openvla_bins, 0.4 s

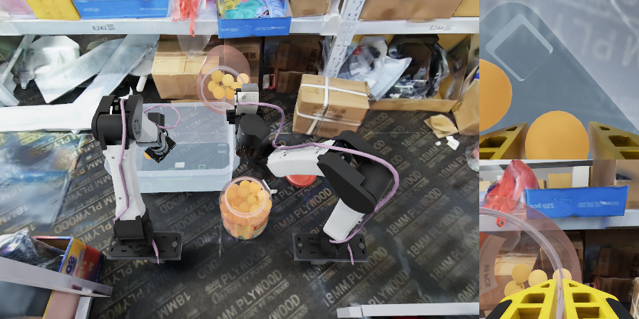R 14 -187 789, -2 -91 42, 100 -2 1, 3. L -308 -33 1144, -11 15 98, 65 -73 19, 43. Camera 1011, 0 -50 -86

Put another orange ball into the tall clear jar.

128 128 128 128 128 128 0 128 128 128 128 128 128 89
